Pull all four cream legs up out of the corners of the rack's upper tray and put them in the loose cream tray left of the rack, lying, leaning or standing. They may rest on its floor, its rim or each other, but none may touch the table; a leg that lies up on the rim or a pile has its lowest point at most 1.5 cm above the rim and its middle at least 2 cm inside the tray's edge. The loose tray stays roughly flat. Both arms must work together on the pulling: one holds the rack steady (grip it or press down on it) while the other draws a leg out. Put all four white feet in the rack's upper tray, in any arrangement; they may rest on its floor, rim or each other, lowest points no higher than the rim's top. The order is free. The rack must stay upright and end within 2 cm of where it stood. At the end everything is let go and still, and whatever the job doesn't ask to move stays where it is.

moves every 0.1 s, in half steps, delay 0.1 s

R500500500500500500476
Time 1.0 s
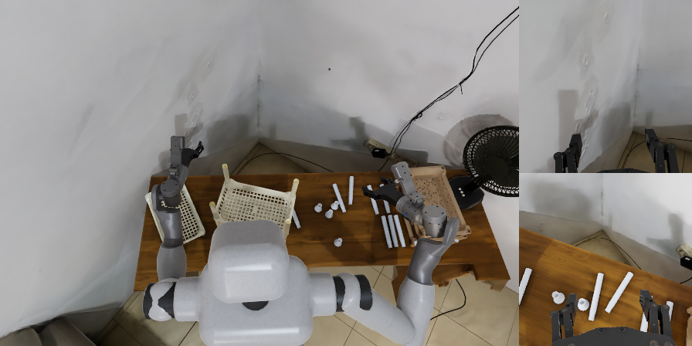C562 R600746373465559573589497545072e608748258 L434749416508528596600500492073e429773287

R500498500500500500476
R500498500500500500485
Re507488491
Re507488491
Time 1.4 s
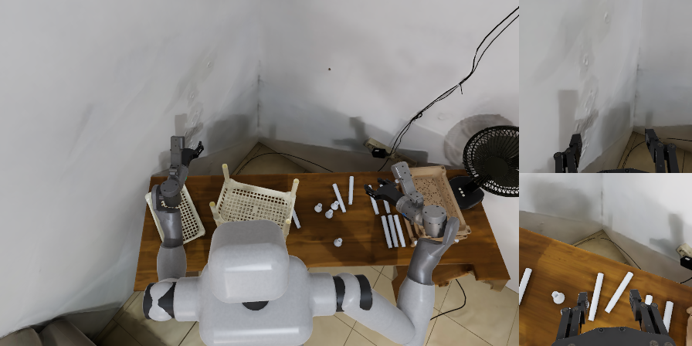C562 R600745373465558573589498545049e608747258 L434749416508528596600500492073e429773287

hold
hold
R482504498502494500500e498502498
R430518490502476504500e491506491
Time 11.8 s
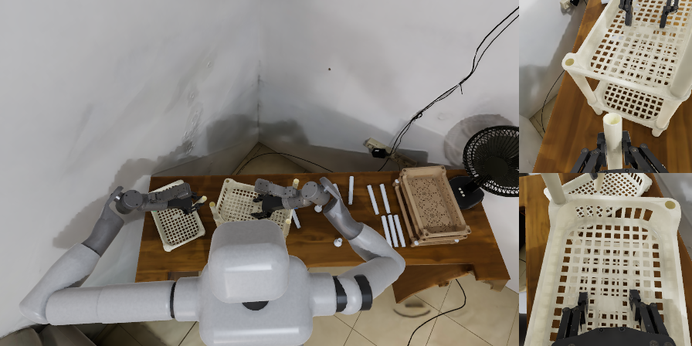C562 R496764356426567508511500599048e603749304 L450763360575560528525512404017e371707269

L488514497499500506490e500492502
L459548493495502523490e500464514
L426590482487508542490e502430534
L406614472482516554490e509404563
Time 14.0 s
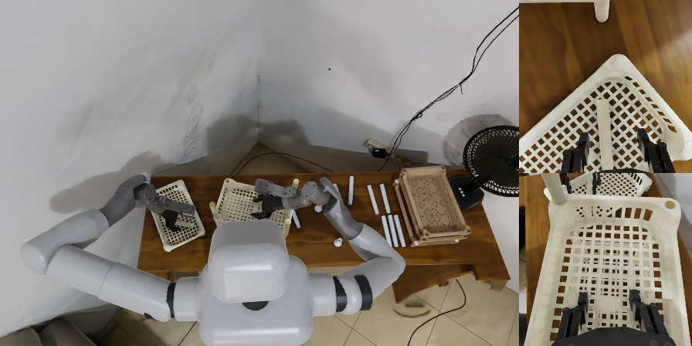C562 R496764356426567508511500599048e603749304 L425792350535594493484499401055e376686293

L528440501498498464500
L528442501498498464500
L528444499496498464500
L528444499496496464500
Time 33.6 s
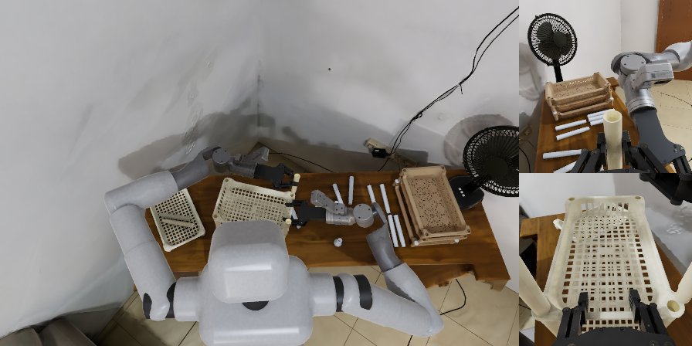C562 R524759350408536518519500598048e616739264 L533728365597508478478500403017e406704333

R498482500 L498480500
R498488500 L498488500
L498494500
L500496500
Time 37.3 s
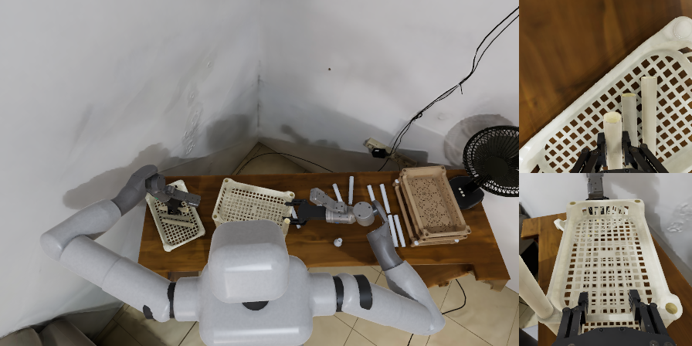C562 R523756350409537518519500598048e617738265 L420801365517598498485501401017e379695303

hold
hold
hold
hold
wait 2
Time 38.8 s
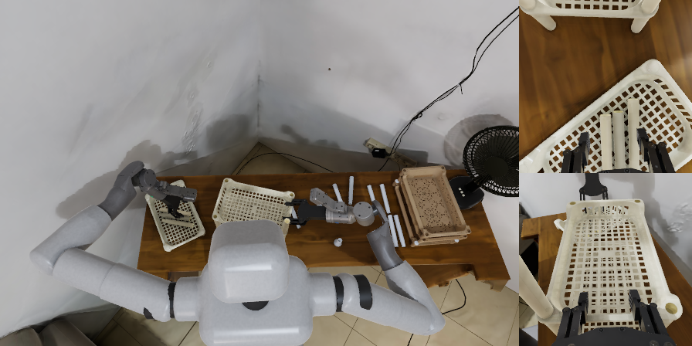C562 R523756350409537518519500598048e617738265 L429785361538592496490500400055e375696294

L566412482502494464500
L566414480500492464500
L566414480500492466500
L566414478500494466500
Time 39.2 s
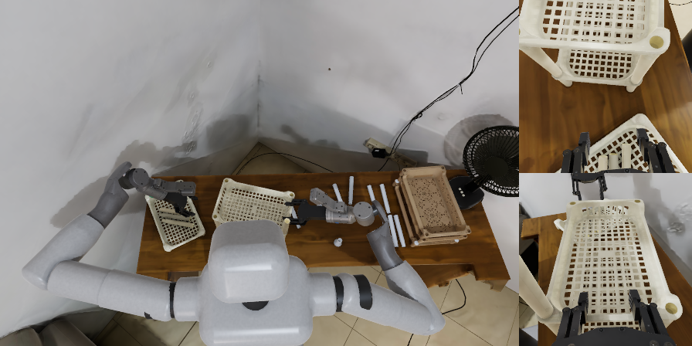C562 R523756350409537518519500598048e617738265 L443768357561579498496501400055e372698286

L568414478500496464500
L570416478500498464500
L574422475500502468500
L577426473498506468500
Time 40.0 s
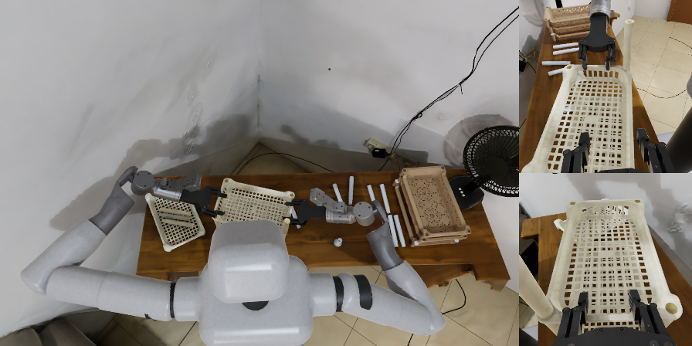C562 R523756350409537518519500598048e617738265 L475736346591540491491499400055e372698285

L586444464497520472500
L585446466497518472500
L550468478500512486500e514482535
L515492490e506486513
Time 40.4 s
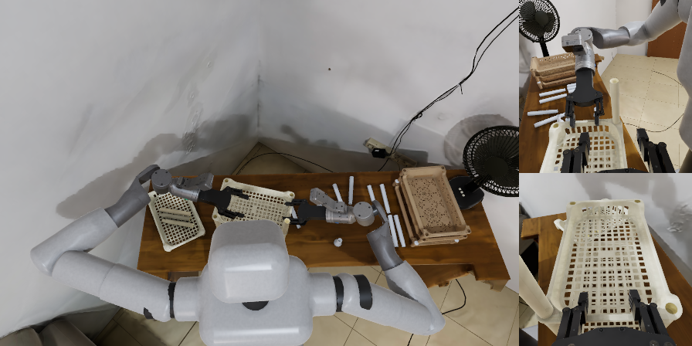C562 R523756350409537518519500598048e617738265 L492725340595521479479500402055e375696294

hold
hold
hold
L512506501500502500500e506500513
L544530499500508500500e522504554
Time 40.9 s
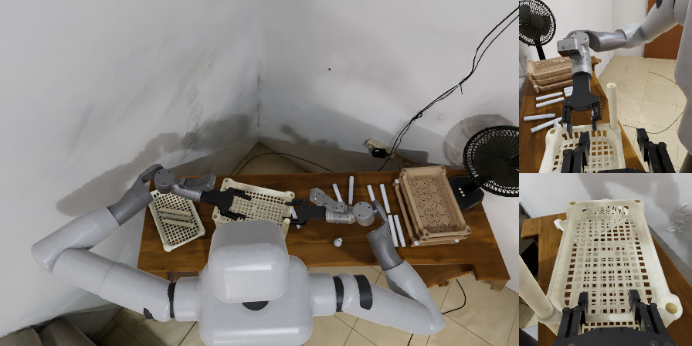C562 R523756350409537518519500598048e617738265 L493725340595521478477500403055e377695298

L587554488498518496500e547518597
L619564470495524493500e570538623
L633558453492526487500e582558617
L621538446492522483500e581564593
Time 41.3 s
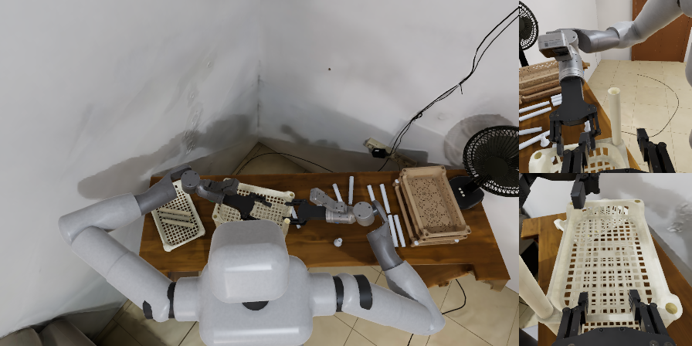C562 R523756350409537518519500598048e617738265 L512735337593517466466500406055e386699314

L582520458492514485500e557550556
L534506482497506492500e525524521
L508502497
hold
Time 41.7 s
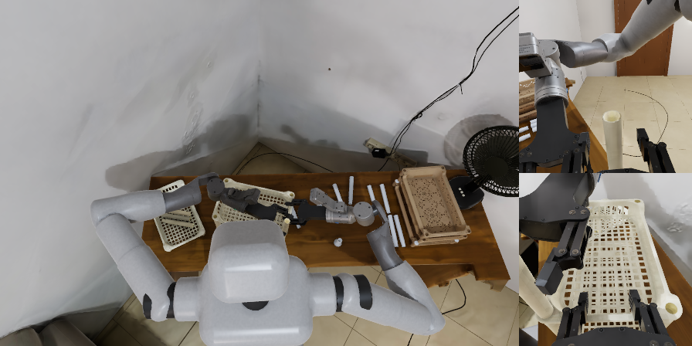C562 R523756350409537518519500598048e617738265 L525739330590509458458500409055e396707325

hold
hold
R498510500 L500500500500500500460
R498520500 L498498500500500500460
R502526500 L498498500500500500460
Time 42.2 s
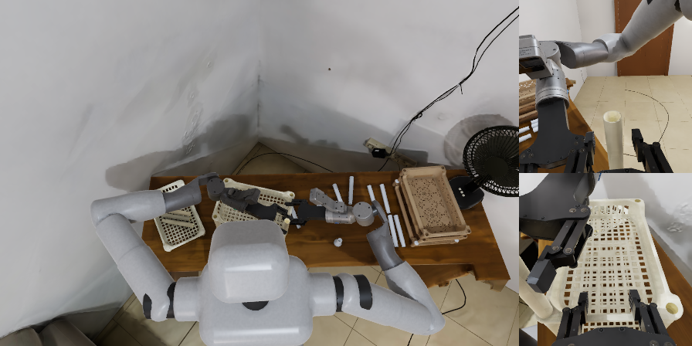C562 R523758350409538518519500598048e617738265 L525738330590509458458500409033e396707325

R504524498 L498498500500500500476
R506522497 L498498500500500500484
R507526495 L498498500500500500484
R508526497 L498490500500500500484
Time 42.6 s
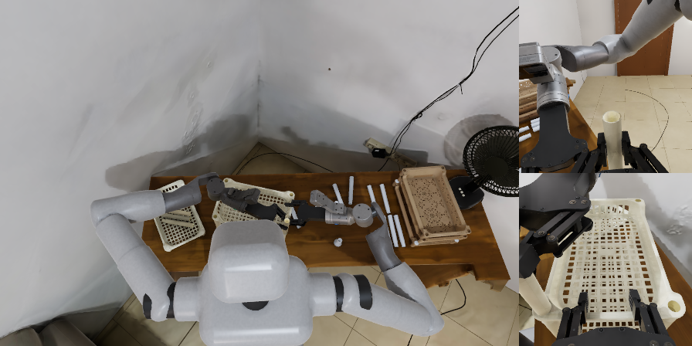C562 R523759350408535518519499598048e616739265 L525739330590509458458500409016e396707325

R508526497495502494500 L500482500
R506526497495502494500 L500474500
R506526497495502494500 L500468500
R508526497495502494500 L502466500
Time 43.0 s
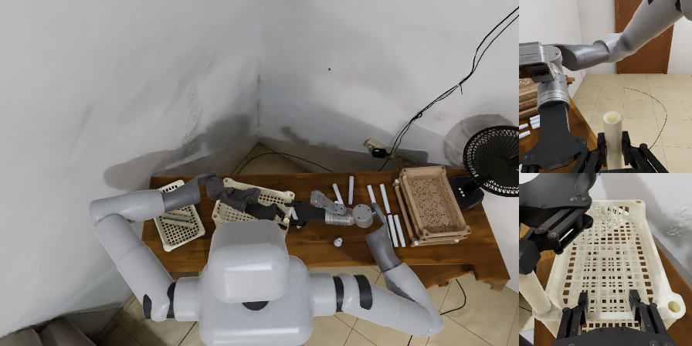C562 R523759350408535518519498598048e616739264 L525737330590510458458499409016e395706325

R508524497495502494500 L502470500
R508524497495502494500 L502482500
R506524497495500494500 L500484500
R506524497495500494500 L500488500
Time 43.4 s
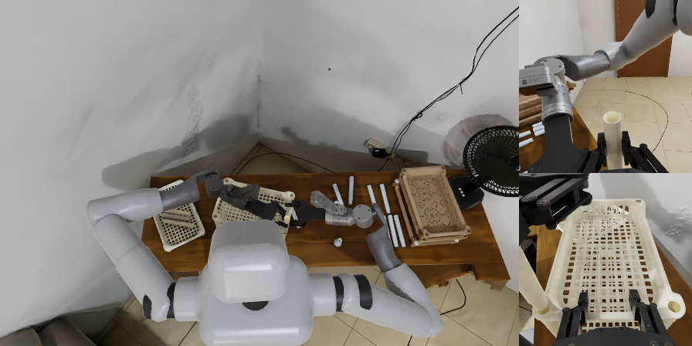C562 R523759350408535519519498598048e616739264 L525732330590509458458500409016e395704324

R504516500495502494500 L500484500
R502508502495502494500 L502476500
R502498502 L500474500
R500486502 L500476500
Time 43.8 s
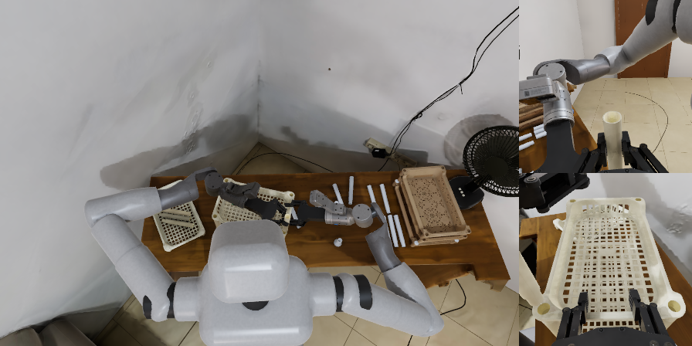C562 R523759350409536518519500598048e616739265 L525728330590509458458500409016e394703324

R500482502 L500482500
R498488500 L500492498
hold
Re506492501
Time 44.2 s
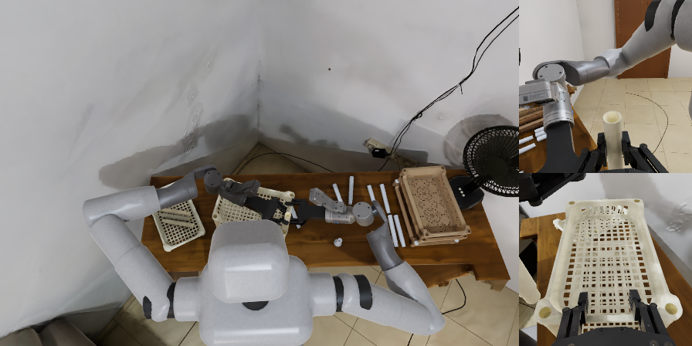C562 R523757350409538518520500598048e617738265 L525725330590509458458500409016e394701324

Re506492501
hold
hold
hold
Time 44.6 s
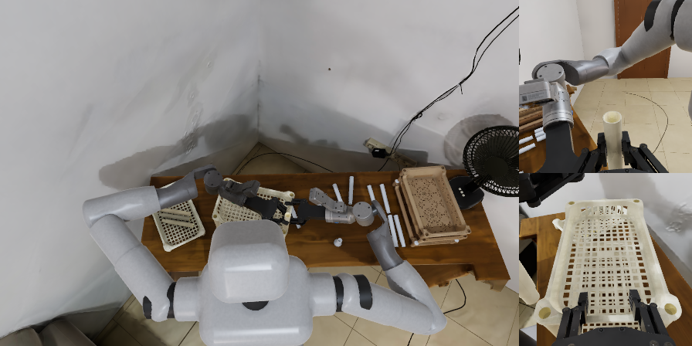C562 R523757350409538518520500598048e617737266 L525725330590509458458500409016e394701323

L493508507505500506490e498492498
L469532530519500522490e493474491
L435556564535498540490e486454480
L399558602543492556490e480438470
L366544632545484563490e477432460
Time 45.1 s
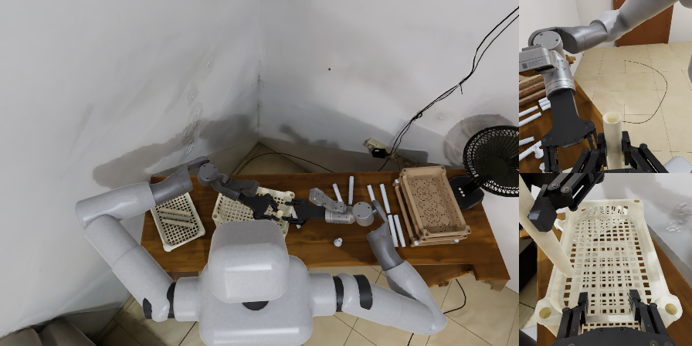C562 R523757350409538518520500598048e617737266 L515734338585535461457506410016e392695321

L347516644543476561490e479434454
L346490634534470554490e480442452
L367474606527470543490e485456459
L413474564517480526490e491474473
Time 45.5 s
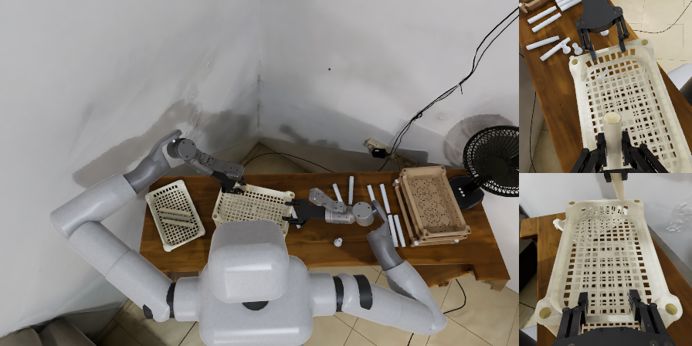C562 R523757350409538518520500598048e617737266 L485738364565575489467515407016e388683313

L465484526507492509490e497490488
L493496507
hold
hold
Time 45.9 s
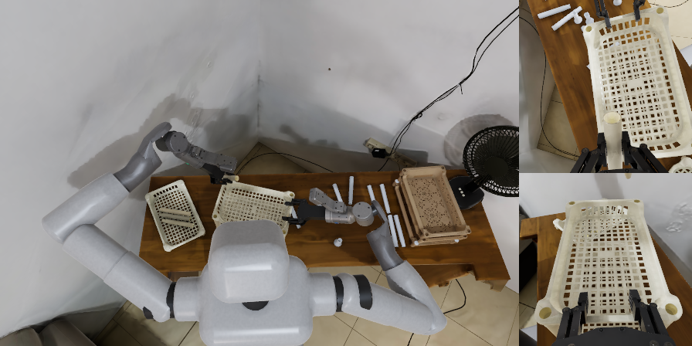C562 R523757350409538518520500598048e617737266 L478735369560580497472517406016e387681310

hold
L485520512498496502490e498504500
L448568534499490510490e494516501
L395632552499482522490e488530499
L350686545495478531490e484542498
L317716521490478537490e483548496
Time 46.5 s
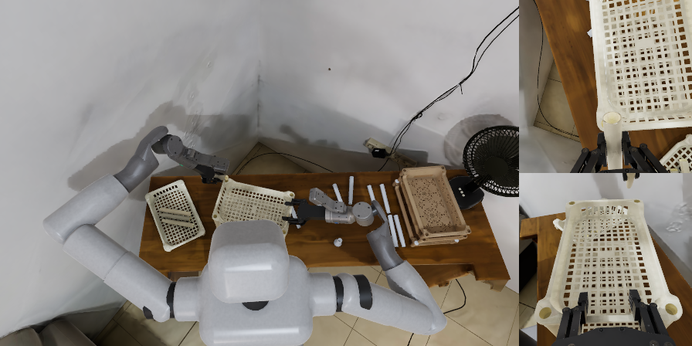C562 R523757350409538518520500598048e617737266 L463753378550587503478516404016e385684310

L301720488487482542490e483548494
L312696459486490540490e485542492
L347652445488496532490e487534491
L402594455490498521490e493522493
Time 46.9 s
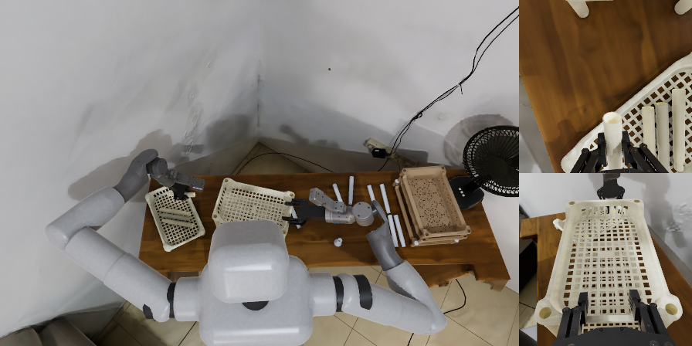C562 R523757350409538518520500598048e617737266 L425793376523597501484505401016e382692309

L461540476495498509490e498510498
L493510493
hold
hold
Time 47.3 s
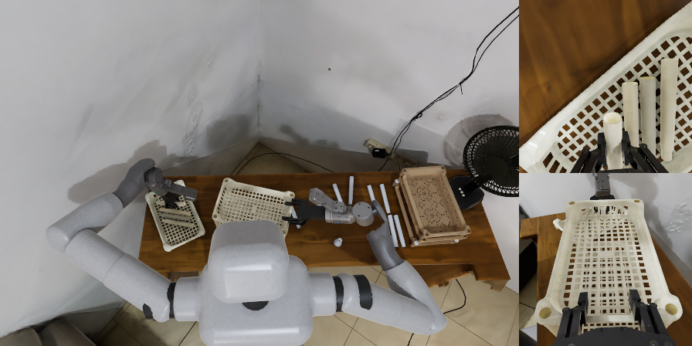C562 R523757350409538518520500598048e617737266 L416801372517599498485501401016e381695308

hold
L500500498498500500540
L500498500500500500540
L500464502500500500533
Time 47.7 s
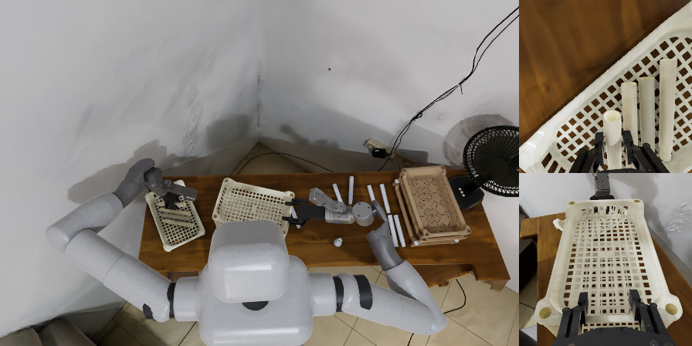C562 R523757350409538518520500598048e617737266 L416801371517599498485500401032e381694307

L500432500500500500513e485494474
L501404506e484488466
L505392507
L503428510
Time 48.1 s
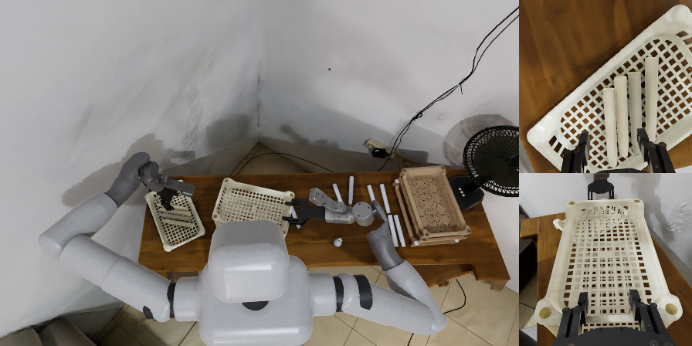C562 R523757350409538518520500598048e617737266 L416788370517599496486499401055e379693303

L503474508
hold
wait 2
R500498498500494502500e508490513
R504492498502478504500e523466544
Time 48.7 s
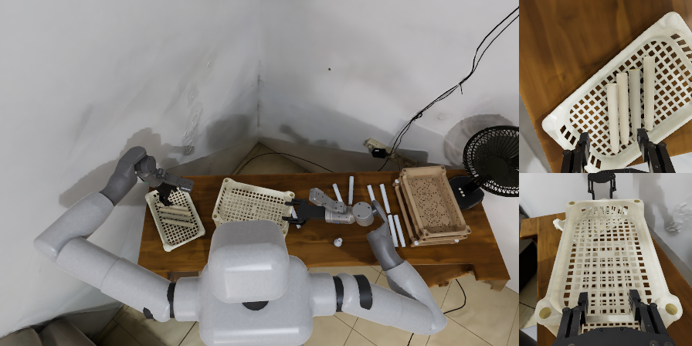C562 R523756350409537518519500598048e618736267 L416782371517599498485500401055e379691301

R523492503506468501500e538432572
R552490518509470495500e541406576
R571490526509478491500e533402561
R559492527507488491500e518430536
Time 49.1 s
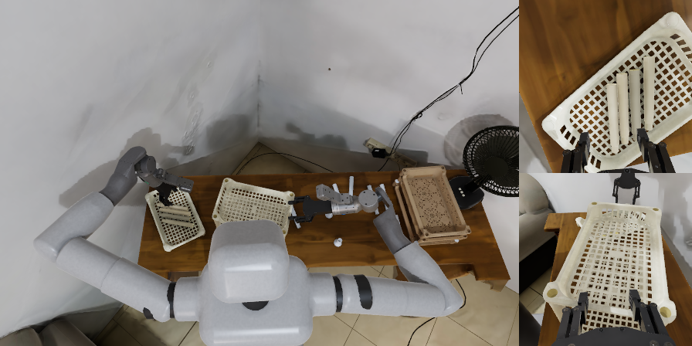C562 R529754350407536500499496600048e624724278 L416782371517599498485500401055e379691301

R530498517504496496500e506468515
R509498505
hold
hold
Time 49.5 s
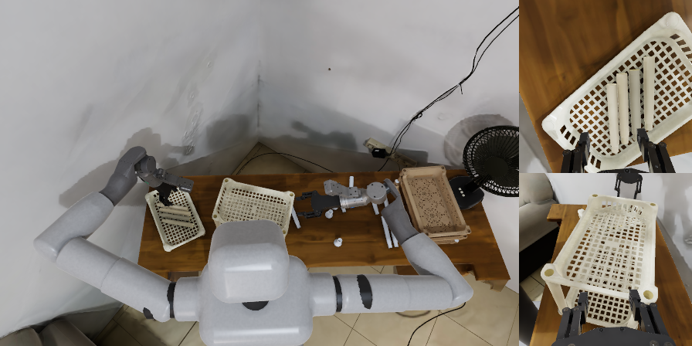C562 R534753353408538498495494600048e626716282 L416782371517599498485500401055e379691301

hold
R508514503500502496500e502492500
R532556502499504488500e504476502
R566610494498506478500e506456501
R600646478495506470500e506440503
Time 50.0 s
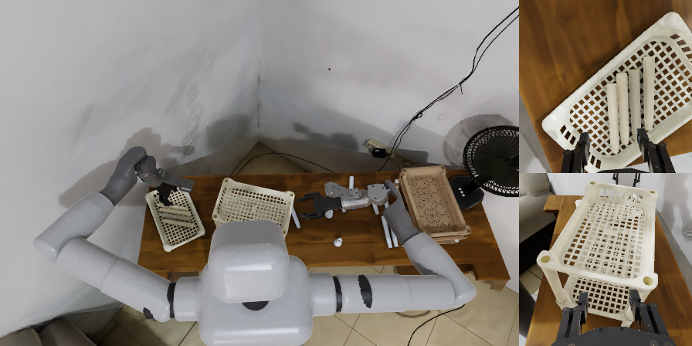C562 R539760353410543500496493600048e627712282 L416782371517599498485500401055e379691301

R632656457494502464500e505430507
R652644436492500463500e501426510
R653614428492500465500e497432508
R629580429493498473500e495444509
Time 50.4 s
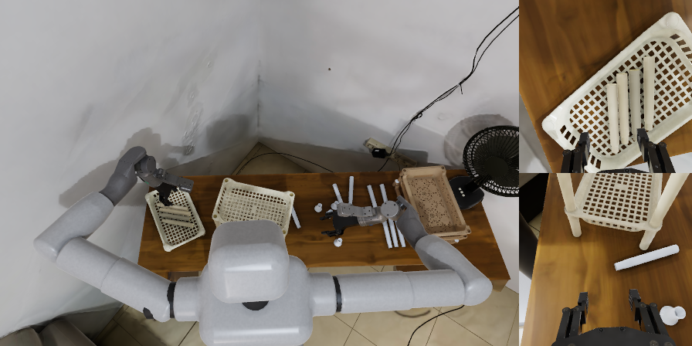C562 R565789345422563499496496600048e627700283 L416782371517599498485500401055e379691301

R587548448494498483500e497466506
R537520476495500493500e498486504
R509504493
hold
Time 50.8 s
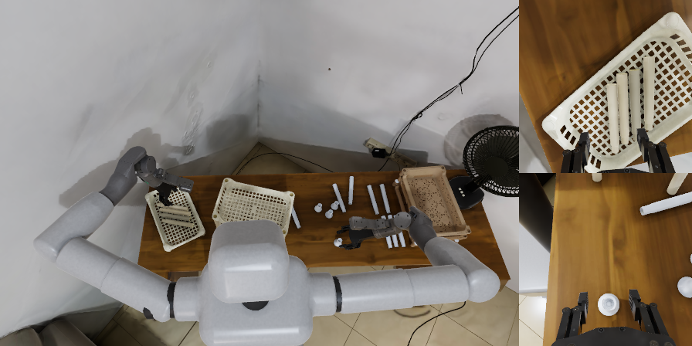C562 R579797336429570496495500600048e627693284 L416782371517599498485500401055e379691301

hold
hold
R500514502e502518496
R500540502e505550489
R498548498e505558487
